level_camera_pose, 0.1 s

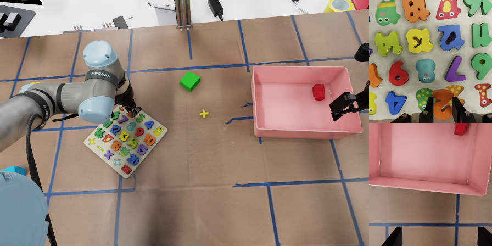R 380 557 254, 0 100 0, 100 0 4, 87. L -240 767 393, 0 100 0, -75 0 66, 25. Camera 808, -6 91 41, 100 6 0
R595639313500600500600500504087 L440692348500600500425500566025

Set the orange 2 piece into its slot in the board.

R595639313500600500600500504088 L435695352500600500419500559000
